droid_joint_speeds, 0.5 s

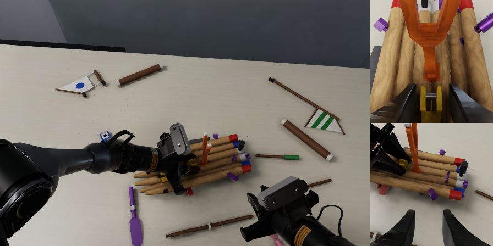R joints 33 54 -10 -61 -7 59, 213 -163 149, 71 44 -56, 53 -85 0, 26. L joints -36 109 -52 74 -32 -47, 320 -16 46, 28 -71 -64, -93 -37 0, 31. Camera -8 -31 734, 55 6 -83, 10 -99 0

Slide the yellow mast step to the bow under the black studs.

[0.00, 0.00, 0.00, 0.00, 0.00, 0.00, 0.72, 0.00, 0.00, 0.00, 0.00, 0.00, 0.00, 1.00]
